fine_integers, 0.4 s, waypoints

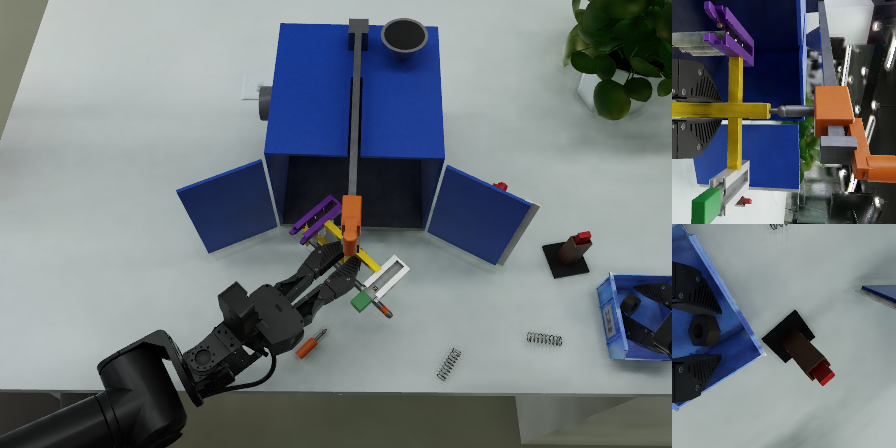R 453 -445 37, 66 18 -73, 68 -54 49, 40. L 492 -2 136, 70 -71 -7, -71 -70 -1, 14. Camera 159 4 871, 46 2 -89, 1 -100 -1
45262,-44507,3694,23815,13876,10528,3966,49174,-204,13648,18222,-7742,17157,1417

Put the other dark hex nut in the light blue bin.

45262,-44507,7694,23882,13856,10618,3893,49124,-208,13648,18351,-7742,17040,0
